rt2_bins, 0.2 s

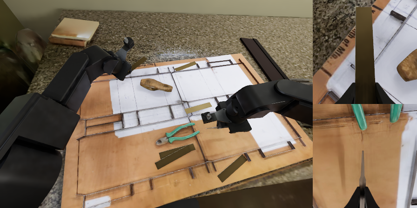R 436 -168 72, -1 0 -100, 100 4 -1, 5. L 700 162 88, 51 -38 -77, -69 -72 -10, 23. Camera 284 110 506, 50 -11 -86, -9 -99 8

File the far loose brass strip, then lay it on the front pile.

0 137 138 134 130 128 101 255 109 122 127 133 109 110 233
